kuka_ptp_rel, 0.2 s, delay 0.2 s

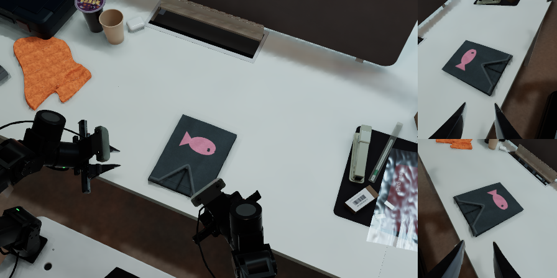R joints 35 51 33 -12 -13 -24, 240 -92 181, 55 67 -50, 82 -52 22, 32. L joints -12 46 37 -30 31 40, 237 163 181, 54 -64 -55, -83 -51 -22, 32. Camera -189 -271 1253, 46 21 -87, 42 -91 1

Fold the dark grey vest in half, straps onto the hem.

END
